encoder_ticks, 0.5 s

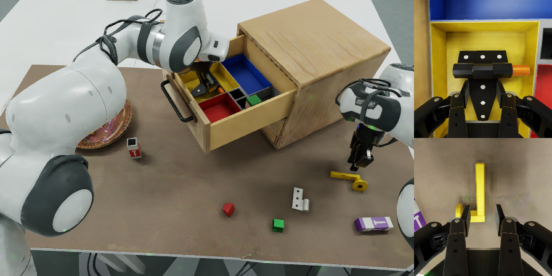R joints 32 11 -44 -123 7 113 -97, 472 -462 64, -27 3 -96, 95 -15 -27, 34. L joints -26 23 -4 -81 -2 119 31, 660 31 218, 21 -13 -97, -84 -53 -11, 43. Camera -2 -3 862, 57 3 -82, 5 -100 0
2408,2168,1543,652,2130,3334,940,34,1750,2315,2002,1124,2028,3399,2406,43

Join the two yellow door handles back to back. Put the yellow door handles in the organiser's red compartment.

2400,2183,1550,668,2139,3305,934,34,1748,2313,2004,1120,2037,3402,2405,33
